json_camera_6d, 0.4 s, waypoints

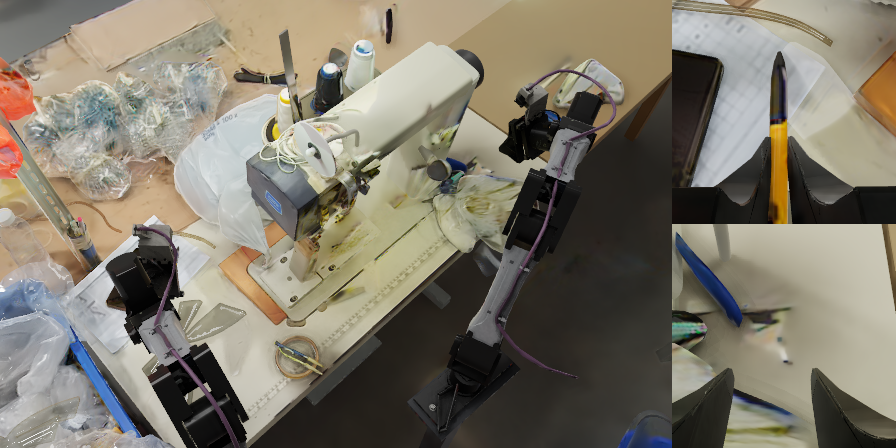R 398 -187 1456, -54 -28 79, 78 -52 36, 44. L -338 93 1307, 3 -50 87, 100 2 -2, 9. Camera 1255, 0 -55 -84
{"right": {"position": [0.398, -0.187, 1.456], "rotation": [-0.309, -0.810, -0.498, 0.780, -0.515, 0.355], "gripper": 0.044}, "left": {"position": [-0.338, 0.093, 1.307], "rotation": [0.008, -0.868, -0.496, 1.000, 0.021, -0.022], "gripper": 0.009}}

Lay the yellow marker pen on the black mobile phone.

{"right": {"position": [0.398, -0.187, 1.456], "rotation": [-0.308, -0.809, -0.500, 0.779, -0.516, 0.355], "gripper": 0.045}, "left": {"position": [-0.428, 0.080, 1.354], "rotation": [0.091, -0.854, -0.512, 0.972, 0.187, -0.140], "gripper": 0.000}}
